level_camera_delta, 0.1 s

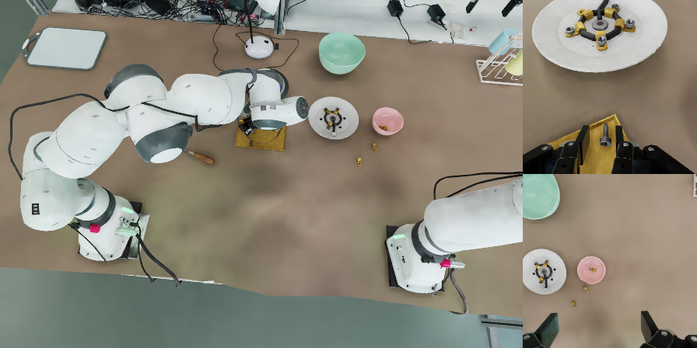R 595 535 698, -1 100 -2, 99 0 -13, 88. L -58 1023 669, -56 76 33, 51 0 86, 31. Camera 1044, 1 92 40, 100 -1 0

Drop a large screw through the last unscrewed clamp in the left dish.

L502502502500500499499
